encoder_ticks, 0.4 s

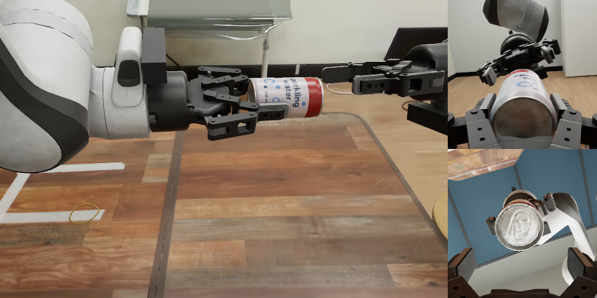R joints 10 20 -31 -131 71 68 -4, 424 -139 258, -15 99 0, -95 -14 26, 85. L joints 0 5 -9 -151 -103 100 117, 408 -44 243, 13 -99 -5, -99 -12 -11, 50. Camera -35 18 465, 83 0 -56, -1 -100 -2
2163,2277,1697,563,2854,2820,2006,85,2046,2101,1949,335,874,3184,3383,50

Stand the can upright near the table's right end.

2163,2277,1697,563,2854,2820,2006,85,2046,2095,1949,335,853,3161,3405,10
